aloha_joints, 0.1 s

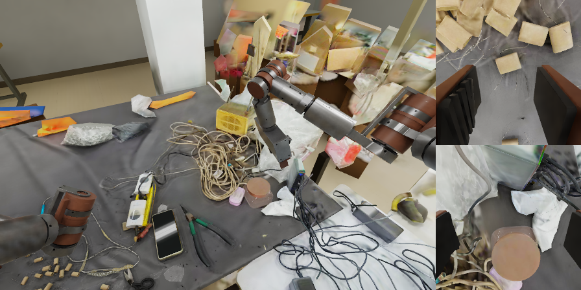R joints -14 84 37 -54 38 120 119, 669 -213 194, 8 -37 -93, -97 -23 1, 72. L joints -134 -93 13 -113 47 114 0, 376 661 35, 0 1 -100, 99 -12 0, 36. Torso joints 503. Base. Camera 152 0 691, 76 -1 -65, -2 -100 -1
[-2.338, -1.617, 0.219, -1.964, 0.828, 1.984, 0.006, 0.49, -0.236, 1.463, 0.647, -0.938, 0.661, 2.091, 2.069, 1.00, 0.503, 0.000, 0.000, 0.000]

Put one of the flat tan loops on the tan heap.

[-2.328, -1.622, 0.212, -1.951, 0.815, 1.970, -0.004, 0.49, -0.236, 1.463, 0.647, -0.938, 0.661, 2.091, 2.069, 1.00, 0.503, 0.000, 0.000, 0.000]
